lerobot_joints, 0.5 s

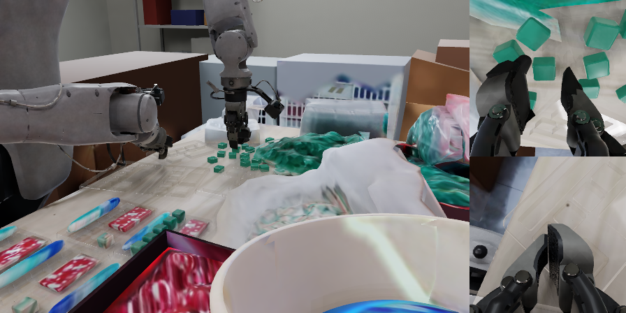R joints -67 -86 22 -78 -82 -37 25, 169 235 31, -17 80 -57, 98 21 0, 0. L joints 162 49 -110 -94 -51 16 -18, 334 344 27, 1 0 -100, 4 -100 0, 23. Camera 627 -610 352, -28 90 -34, 96 30 -1
{"right_j1.pos": -66.9, "right_j2.pos": -85.9, "right_j3.pos": 22.4, "right_j4.pos": -77.8, "right_j5.pos": -81.7, "right_j6.pos": -36.7, "right_j7.pos": 25.2, "right_grip.pos": 0, "left_j1.pos": 161.9, "left_j2.pos": 49.5, "left_j3.pos": -110.4, "left_j4.pos": -94.0, "left_j5.pos": -50.7, "left_j6.pos": 16.2, "left_j7.pos": -18.3, "left_grip.pos": 19}

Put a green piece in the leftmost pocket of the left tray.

{"right_j1.pos": -66.8, "right_j2.pos": -86.0, "right_j3.pos": 22.3, "right_j4.pos": -77.6, "right_j5.pos": -81.8, "right_j6.pos": -36.7, "right_j7.pos": 25.1, "right_grip.pos": 0, "left_j1.pos": 163.2, "left_j2.pos": 51.1, "left_j3.pos": -109.6, "left_j4.pos": -92.5, "left_j5.pos": -51.8, "left_j6.pos": 15.2, "left_j7.pos": -17.5, "left_grip.pos": 19}
